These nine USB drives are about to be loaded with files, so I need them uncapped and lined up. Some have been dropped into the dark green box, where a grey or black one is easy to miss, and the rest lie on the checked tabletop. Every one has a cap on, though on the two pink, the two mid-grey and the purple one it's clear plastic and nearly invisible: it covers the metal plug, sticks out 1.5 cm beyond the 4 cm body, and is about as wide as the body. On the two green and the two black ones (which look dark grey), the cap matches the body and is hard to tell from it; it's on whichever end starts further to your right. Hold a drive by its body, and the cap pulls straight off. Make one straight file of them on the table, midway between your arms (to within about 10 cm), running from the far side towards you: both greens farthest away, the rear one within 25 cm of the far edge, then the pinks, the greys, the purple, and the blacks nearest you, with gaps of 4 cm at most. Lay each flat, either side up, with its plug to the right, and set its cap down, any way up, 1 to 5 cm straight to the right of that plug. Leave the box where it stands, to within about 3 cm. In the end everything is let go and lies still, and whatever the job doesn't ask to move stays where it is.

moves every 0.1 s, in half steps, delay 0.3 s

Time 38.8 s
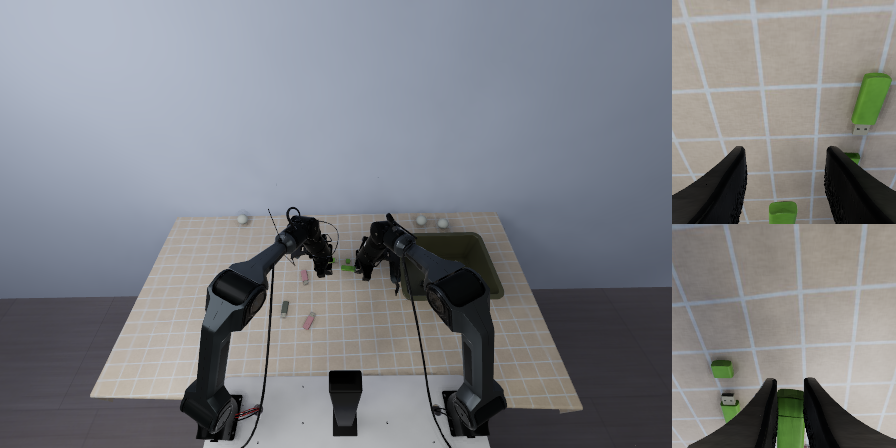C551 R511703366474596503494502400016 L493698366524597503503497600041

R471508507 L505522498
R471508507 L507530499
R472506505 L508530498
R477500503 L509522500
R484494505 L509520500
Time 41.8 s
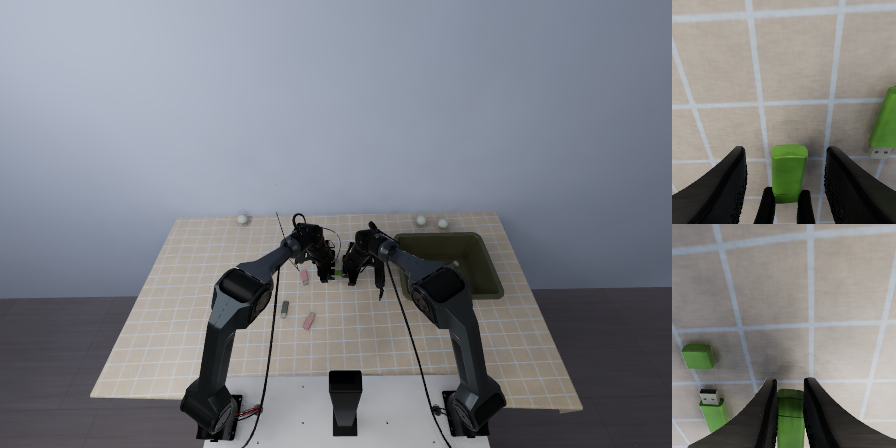C551 R503709367473596505494503400016 L495706365523597502503497600041

L498500499500500500483
L498500499500500500483
L498500499500500500483
R504500500 L493500501
R512500500 L488500500
R521502500 L481498501
R529502502 L474494501
R536502505 L468492505
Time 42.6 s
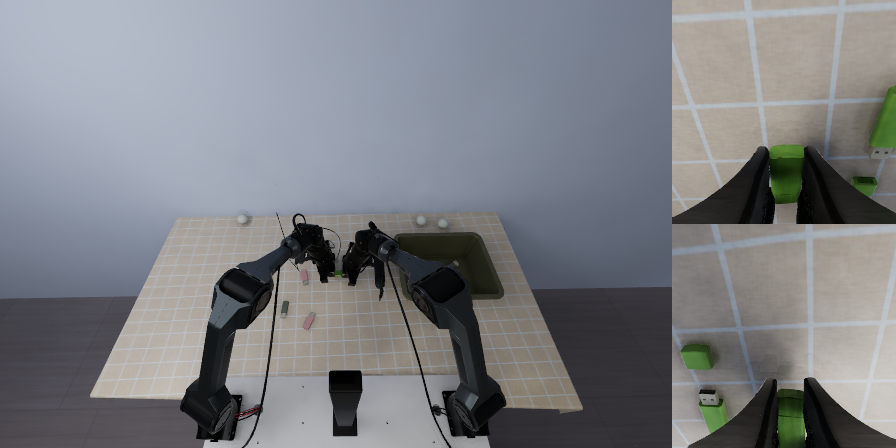C551 R503709366473596505494503400016 L495706365524597502503497600017

R544504507 L459492507
R549508507 L457492508
R553510507 L452494507
R545514518497502489490 L453500522500500496490
R537516528497502485490 L457504535500498488490
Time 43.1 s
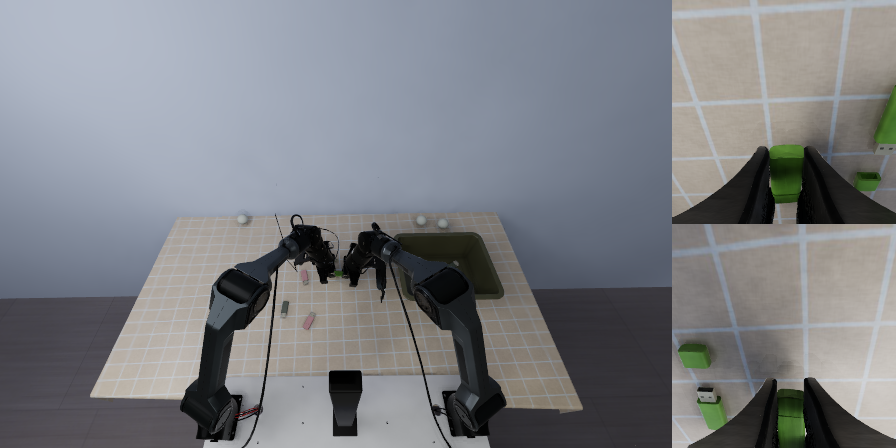C551 R504708366469595506494504400016 L495705364527596502503497600017

R538516526496502482490 L458506534499500490490
R541524521495502481490 L462516527499500493490
R541526517494502483490 L465520521500500496490
R539524516495502484490 L465522521500500496490
R539524513495502485490 L466524520499500497490
